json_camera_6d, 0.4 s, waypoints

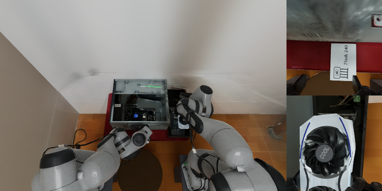R 277 145 1114, -15 50 85, 99 9 12, 83. L -23 316 1142, 0 25 97, 100 0 0, 89. Camera 1222, 0 -48 -88
{"right": {"position": [0.277, 0.145, 1.114], "rotation": [0.016, -0.861, 0.509, 0.989, 0.090, 0.120], "gripper": 0.083}, "left": {"position": [-0.023, 0.316, 1.142], "rotation": [-0.004, -0.969, 0.249, 1.000, -0.003, 0.004], "gripper": 0.089}}

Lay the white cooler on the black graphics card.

{"right": {"position": [0.274, 0.187, 1.202], "rotation": [-0.007, -0.884, 0.467, 0.992, 0.051, 0.111], "gripper": 0.043}, "left": {"position": [-0.023, 0.316, 1.142], "rotation": [-0.004, -0.969, 0.249, 1.000, -0.003, 0.003], "gripper": 0.089}}
